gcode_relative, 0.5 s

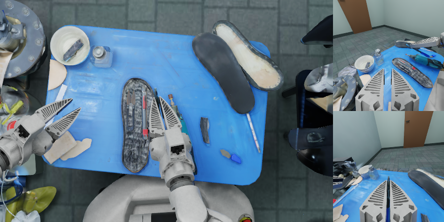R 523 4 148, 83 19 -52, 13 -98 -14, 8. L 525 230 147, 50 -58 -64, -76 -65 1, 25. Camera 414 -19 1467, 7 0 -100, -6 -100 -1

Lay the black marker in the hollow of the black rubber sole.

T1 G91 G1 X6.7 Y55.3 Z-76.9 A1.4 B7.3 C-4.7 S4.5
T2 G91 G1 X0.0 Y0.0 Z0.0 A0.0 B0.0 C0.0 S24.7
